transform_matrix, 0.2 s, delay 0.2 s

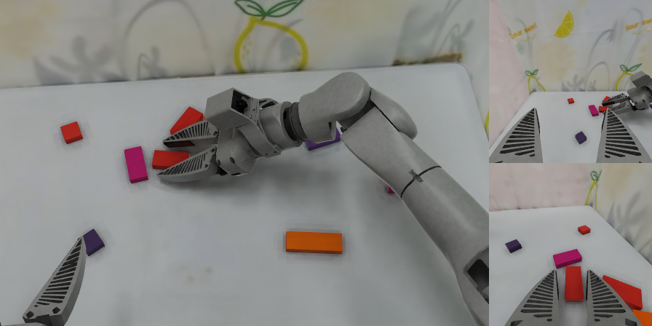R 561 116 21, 15 81 -57, 98 -19 -1, 53. L 338 273 214, 93 2 -36, 1 -100 -3, 119. Camera 68 36 880, 48 -4 -88, -9 -100 0
right matrix: 0.112 0.983 0.149 0.561 0.559 -0.186 0.808 0.116 0.822 -0.007 -0.570 0.021; gripper: 0.053
left matrix: 0.364 0.009 0.931 0.338 -0.025 -0.999 0.020 0.273 0.931 -0.031 -0.364 0.214; gripper: 0.119

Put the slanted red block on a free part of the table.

right matrix: 0.106 0.983 0.153 0.565 0.559 -0.186 0.808 0.116 0.823 0.000 -0.569 0.020; gripper: 0.021
left matrix: 0.380 -0.029 0.925 0.363 -0.013 -1.000 -0.026 0.257 0.925 -0.003 -0.380 0.201; gripper: 0.077
